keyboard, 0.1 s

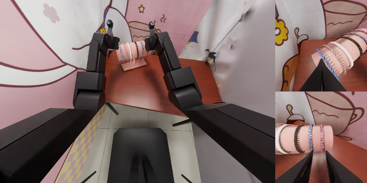R 76 317 558, -24 64 73, 95 0 31, 35. L -150 307 564, 20 58 79, 97 1 -25, 0. Base. Camera 520, 0 87 50, 100 0 0

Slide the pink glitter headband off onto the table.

R> w1 x1 L> d2 r8 w3 i1
